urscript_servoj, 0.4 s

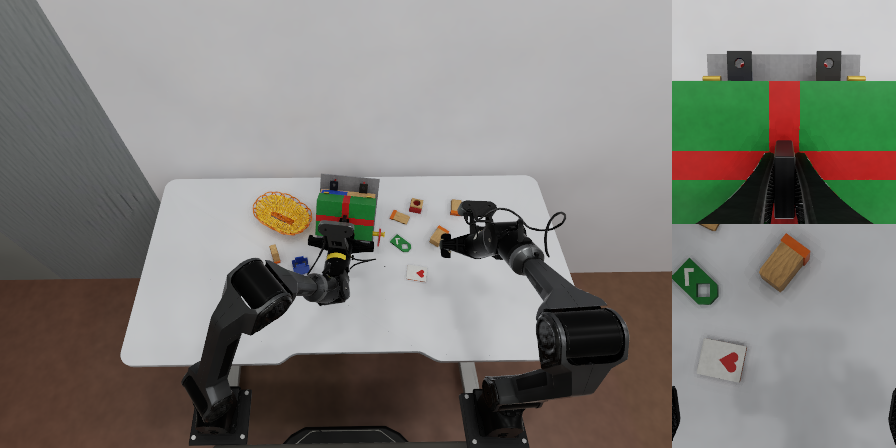R joints 6 81 -49 1 35 6, 331 -265 164, 39 6 -92, 0 -100 -7, 100. L joints -50 117 -54 -53 -56 23, 415 24 144, 96 -11 -25, -12 -99 0, 10. Camera -156 42 1027, 54 0 -84, 1 -100 0
servoj([0.1022, 1.4168, -0.8589, 0.0186, 0.6149, 0.0976]) # right
rq_move(0) # right
servoj([-0.8799, 2.0410, -0.9478, -0.9235, -0.9727, 0.4055]) # left
rq_move(230) # left

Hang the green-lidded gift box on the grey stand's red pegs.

servoj([-0.8676, 2.0568, -0.9676, -0.9189, -0.9574, 0.4138]) # left
rq_move(255) # left
